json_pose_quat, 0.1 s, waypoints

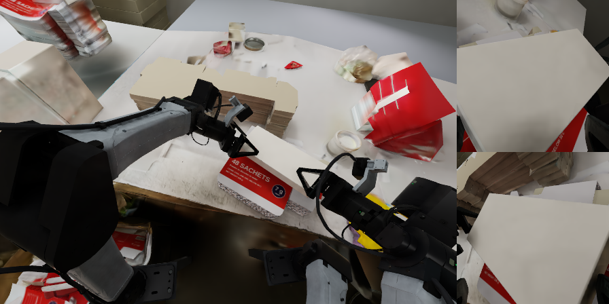R 192 -245 180, 81 24 -54, -16 -79 -60, 98. L 328 -104 152, -18 -88 -44, -86 -8 51, 98. Camera 68 1 551, 50 -9 -86, -10 -99 5
{"right": {"position": [0.192, -0.245, 0.180], "rotation": [0.245, -0.849, 0.216, -0.415], "gripper": 0.098}, "left": {"position": [0.328, -0.104, 0.152], "rotation": [0.490, 0.709, -0.467, 0.198], "gripper": 0.098}}

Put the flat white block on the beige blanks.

{"right": {"position": [0.216, -0.220, 0.221], "rotation": [0.286, -0.834, 0.177, -0.437]}, "left": {"position": [0.316, -0.103, 0.190], "rotation": [0.518, 0.679, -0.481, 0.197]}}
